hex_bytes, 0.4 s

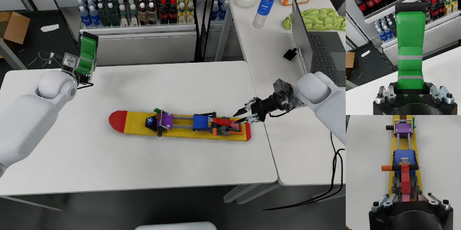R 243 797 404, -61 79 2, 6 2 100, 30. L -367 748 589, -12 71 69, 93 32 -16, 54. Camera 896, 0 88 47, 100 0 0

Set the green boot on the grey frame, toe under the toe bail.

800800800800800800AEA8C58A16C26DE80CB5D90C
